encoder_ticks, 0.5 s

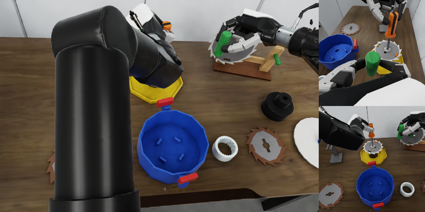R joints -61 -44 49 14 28 25 21, 567 -142 219, -12 83 -54, 99 12 -4, 23, tips -5 121 182, -4 162 178, -14 122 115, -33 124 111, -52 127 109. L joints -97 20 -126 7 -122 -2 60, 612 7 228, 44 -70 -56, 88 46 11, 24, tips 9 122 179, 8 164 176, 17 124 114, 36 124 110, 55 128 108. Camera 84 181 724, 50 -20 -84, -16 -98 14
1349,1545,2610,2210,2372,2336,2292,23,-5,121,182,-4,162,178,-14,122,115,-33,124,111,-52,127,109,943,2272,615,2130,662,2021,2728,24,9,122,179,8,164,176,17,124,114,36,124,110,55,128,108

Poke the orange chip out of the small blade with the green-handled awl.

1255,1760,2688,2539,2355,2205,2288,0,-5,121,182,-4,163,178,-14,122,115,-33,124,111,-52,127,109,981,2349,560,2175,880,1932,2478,0,9,121,179,7,164,176,17,124,114,36,124,110,55,128,108
